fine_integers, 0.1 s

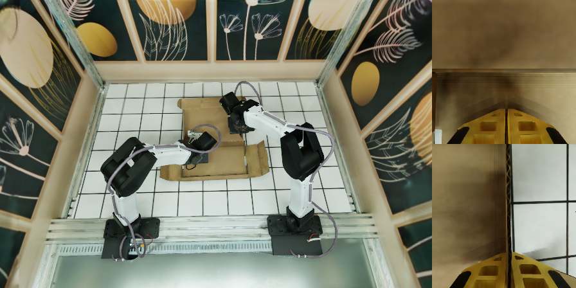R 392 -128 94, 39 -17 -91, -2 -98 18, 1. L 305 70 16, 48 1 -88, 2 -100 0, 0. Camera -165 5 951, 49 -2 -87, -2 -100 1
39206,-12750,9449,29036,202,5875,150,30475,7044,1614,-30396,-279,-7703,0

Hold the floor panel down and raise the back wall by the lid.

39001,-12768,9479,28601,-57,6584,0,30188,7050,1223,-30480,-264,-7374,0
